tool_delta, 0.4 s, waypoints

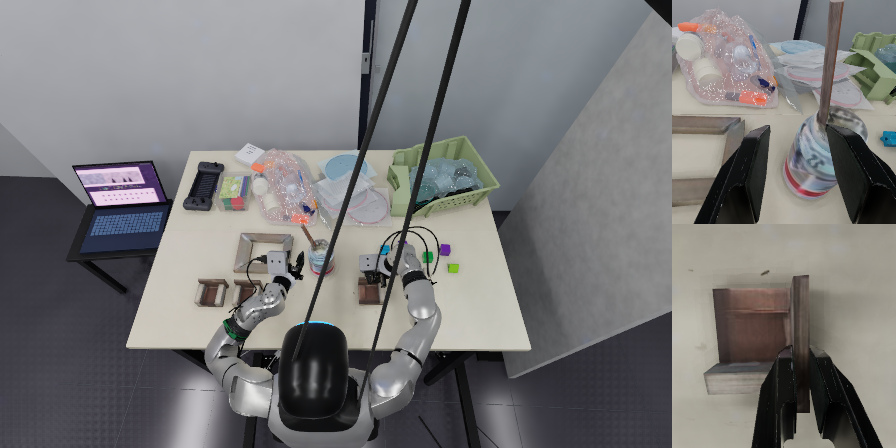R 106 989 446, -39 92 -1, -2 0 100, 9. L -127 861 467, 23 26 94, 96 -22 -18, 37. Camera 1034, -1 84 55, 100 1 0

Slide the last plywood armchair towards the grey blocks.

R500497499501501500518 L502529518497497497501
